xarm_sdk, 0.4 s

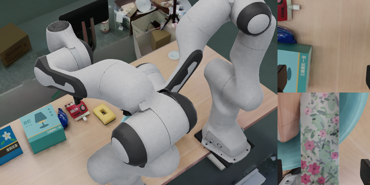R 164 -34 168, -4 -55 -83, 71 -60 37, 85. L 339 255 318, 2 1 -100, -100 1 -2, 85. Camera -500 570 1313, 53 -40 -75, -60 -80 0
right.set_servo_cartesian([164.4, -34.2, 168.5, 155.9, 24.4, 39.1])
right.set_gripper_position(849)
left.set_servo_cartesian([339.5, 254.7, 317.9, -179.0, 0.8, -90.4])
left.set_gripper_position(849)

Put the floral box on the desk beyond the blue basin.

right.set_servo_cartesian([161.7, -66.4, 116.7, 156.3, 22.7, 40.3])
